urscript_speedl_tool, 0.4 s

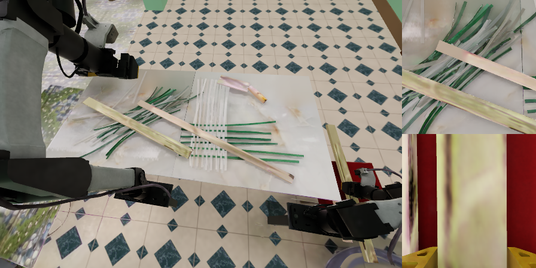R 657 845 148, 2 89 46, 100 2 -9, 43. L -269 304 379, 5 87 49, 99 2 -14, 94. Camera 619, -6 88 48, 100 7 0

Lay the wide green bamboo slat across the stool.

speedl(in_tool([-0.022, -0.001, 0.012, 0.00, 0.00, 0.00]), a=5) # right
rq_move(255) # right
speedl(in_tool([0.000, 0.000, 0.000, 0.00, 0.00, 0.00]), a=5) # left
rq_move(0) # left
